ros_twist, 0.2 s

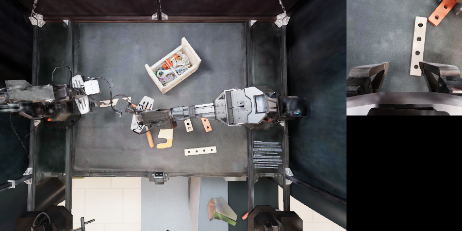R -22 94 13, 14 32 -94, -92 40 0, 50. L 52 268 53, 11 -39 -92, -97 -26 0, 58. Camera -65 -60 817, 4 0 -100, 0 -100 0

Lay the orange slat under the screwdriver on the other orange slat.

right_twist: {linear: {x: 0.004, y: 0.000, z: 0.002}, angular: {x: 0.07, y: 0.01, z: 0.04}}
right_gripper: {position: 0.014}
left_twist: {linear: {x: -0.004, y: -0.002, z: 0.002}, angular: {x: 0.00, y: 0.00, z: 0.00}}
left_gripper: {position: 0.058}
